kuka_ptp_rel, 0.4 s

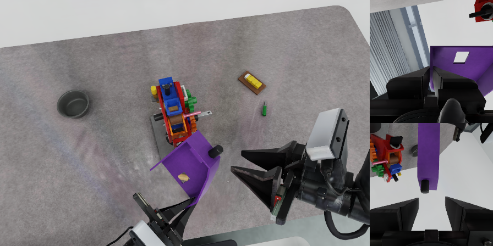R joints 23 59 77 -45 -29 19, 235 -105 374, 52 75 -40, -56 66 50, 40. L joints -59 65 25 37 -1 15, 200 -20 232, 53 -85 -4, 83 51 24, 3. Camera 162 1 748, 38 -6 -92, -16 -99 0

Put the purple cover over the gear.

R: PTP_REL {A1 -0.10, A2 -0.04, A3 0.05, A4 -0.13, A5 -0.09, A6 -0.05}
R: GRIP(39.5)
L: PTP_REL {A1 0.27, A2 0.07, A3 0.01, A4 0.17, A5 0.38, A6 0.02}
L: GRIP(0.0)
